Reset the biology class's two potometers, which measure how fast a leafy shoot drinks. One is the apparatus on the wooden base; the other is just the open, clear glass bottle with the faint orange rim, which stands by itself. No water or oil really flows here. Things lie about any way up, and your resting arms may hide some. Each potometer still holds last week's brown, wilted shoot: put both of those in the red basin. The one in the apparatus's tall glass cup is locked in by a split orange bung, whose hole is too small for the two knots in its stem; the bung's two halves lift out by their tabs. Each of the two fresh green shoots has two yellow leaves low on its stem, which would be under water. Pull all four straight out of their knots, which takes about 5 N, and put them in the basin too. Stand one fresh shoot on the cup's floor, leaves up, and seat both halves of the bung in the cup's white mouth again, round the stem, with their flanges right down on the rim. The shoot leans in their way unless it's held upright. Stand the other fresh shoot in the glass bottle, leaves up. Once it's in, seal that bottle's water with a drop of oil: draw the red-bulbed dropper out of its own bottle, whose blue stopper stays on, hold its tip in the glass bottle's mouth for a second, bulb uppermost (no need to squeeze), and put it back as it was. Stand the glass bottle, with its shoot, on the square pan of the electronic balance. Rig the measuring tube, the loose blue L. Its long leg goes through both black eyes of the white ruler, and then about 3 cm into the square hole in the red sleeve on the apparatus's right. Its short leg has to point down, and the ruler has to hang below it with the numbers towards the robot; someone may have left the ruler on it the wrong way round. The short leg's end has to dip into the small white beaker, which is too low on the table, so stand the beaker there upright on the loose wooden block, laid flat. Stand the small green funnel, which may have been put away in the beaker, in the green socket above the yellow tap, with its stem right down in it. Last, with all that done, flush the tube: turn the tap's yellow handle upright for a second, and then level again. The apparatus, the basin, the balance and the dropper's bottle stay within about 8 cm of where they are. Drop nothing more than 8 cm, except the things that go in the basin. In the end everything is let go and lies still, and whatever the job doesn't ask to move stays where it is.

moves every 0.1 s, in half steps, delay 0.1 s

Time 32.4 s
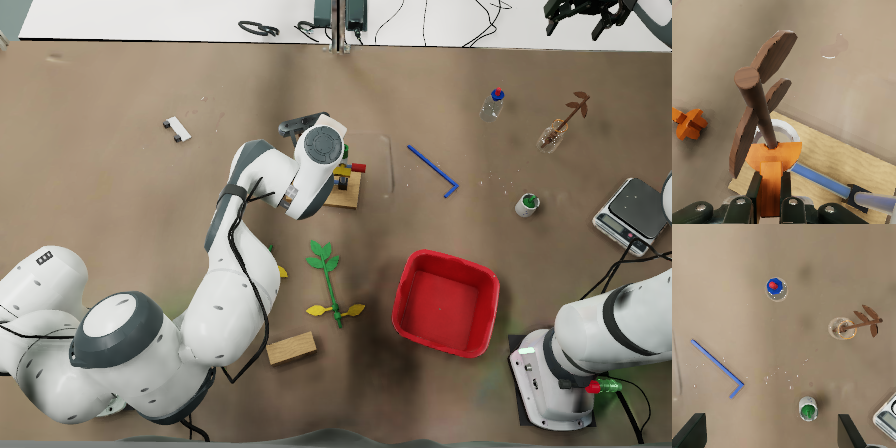C565 R618679440497600505600504493088e627623318 L481753409485589544595501531016e436668277

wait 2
L499492497
L499484497
L499474497
L499466497
L501464491
L504466483
L501466469497502501490
L497464457
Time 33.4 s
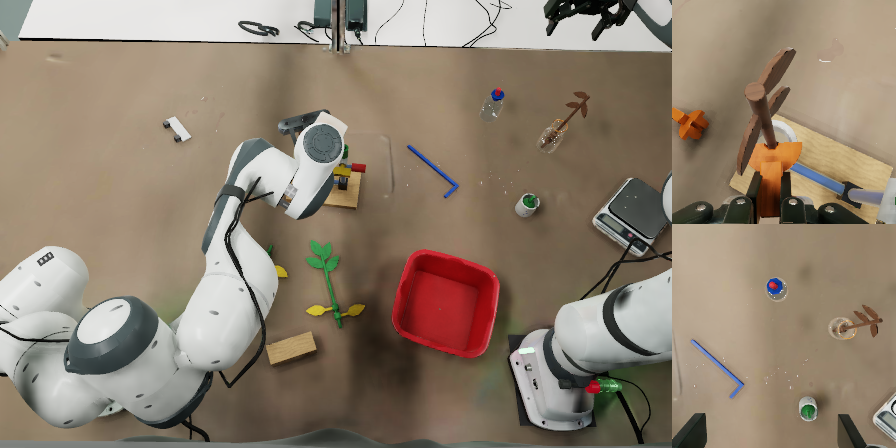C565 R618679440497600505600504493088e627623318 L482749408486588545595500531016e434667275

L482468462496506500490
L468472472496510500490
L450476485494514498490
L443478497495516497490
L438480500494518494490
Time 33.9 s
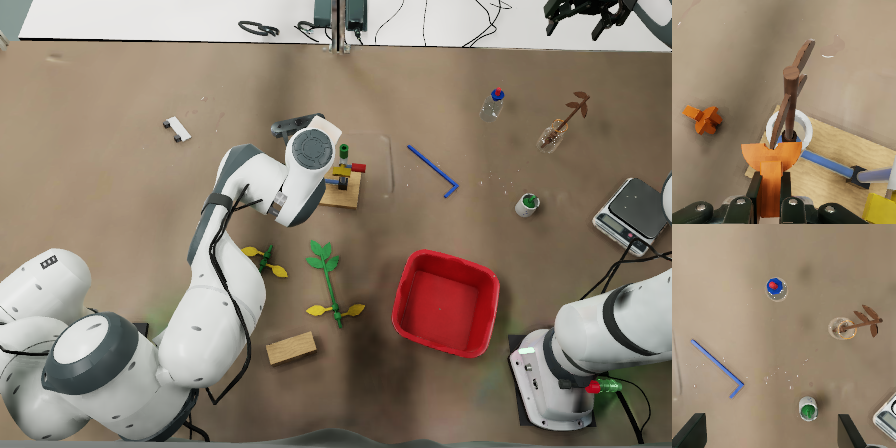C565 R618679440497600505600504493088e627623318 L478745403488588545597500526016e430664270

L436480499495520492490
L427480498494524491490
L419478496495528490490
L442484494494522491490
L439488494494526491490
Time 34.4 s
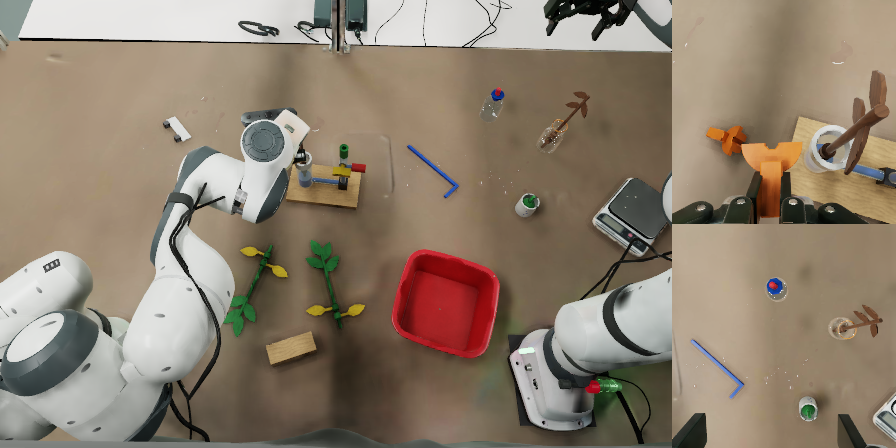C565 R618679440497600505600504493088e627623318 L466742405494589546599499515016e424655268

L437488498495530490490
L440488502497528491490
L431490503496532488490
L429492507496536488490
L438494508496534488490
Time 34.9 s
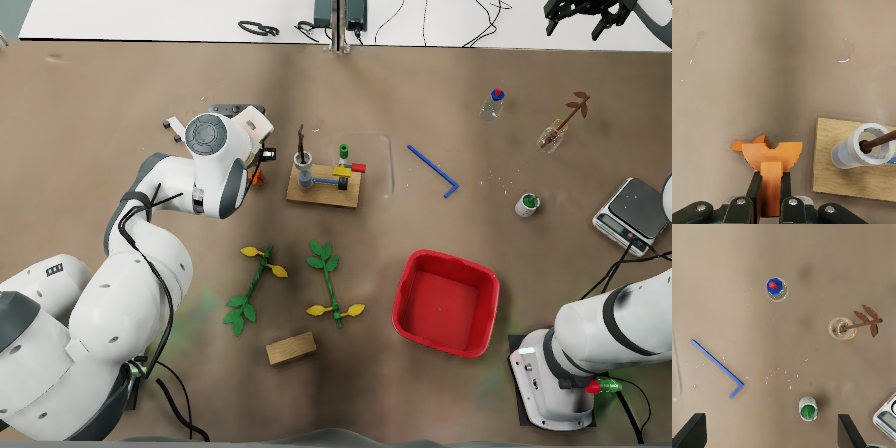C565 R618679440497600505600504493088e627623318 L450738406505589546600496496016e413642270

L439502513497540486490
L439506520500546486490
L446512529501550484490
L454522535502550482490
L470530543504548483490
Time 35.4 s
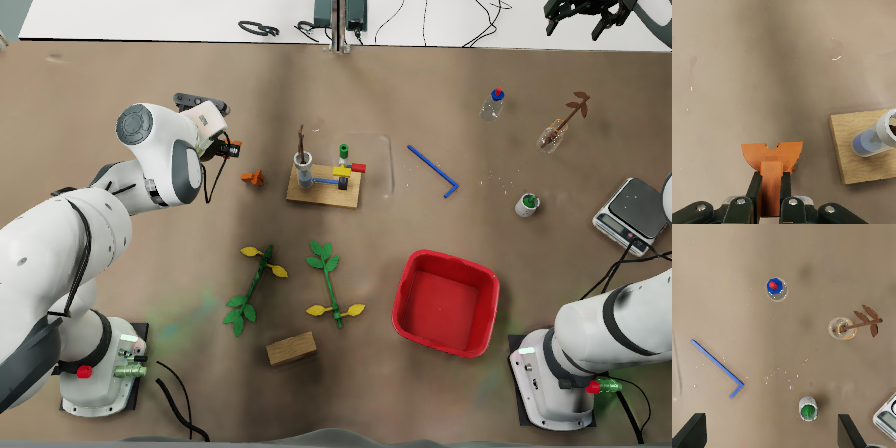C565 R618679440497600505600504493088e627623318 L435737410522587545595491471016e396627283

L483534549505546484490
L498538558507546485490
L512534570510546485490
L529534585515546484490
L540538597519546481490
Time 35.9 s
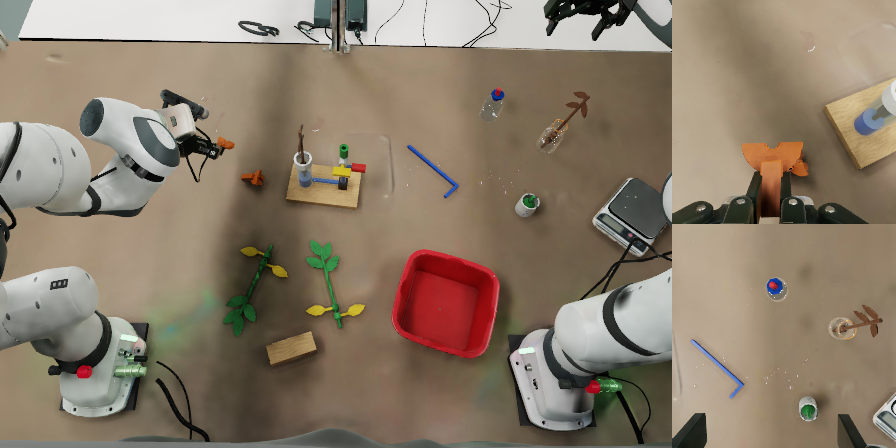C565 R618679440497600505600504493088e627623318 L428744416541583538582486444016e380619306

L537528583514532485490
L543532589514528485490
L547532594514528485490
L546528591517526485490
L548534595517524485490
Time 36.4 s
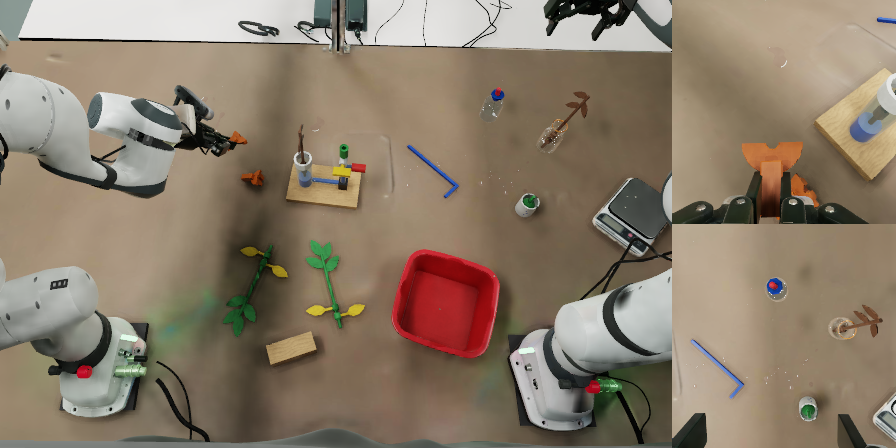C565 R618679440497600505600504493088e627623318 L434752426555577533565486425016e371623330

L550538599517524485490
L556542602517524485490
L542530586513516487490
L546532584514514490490
L552532586516516489490
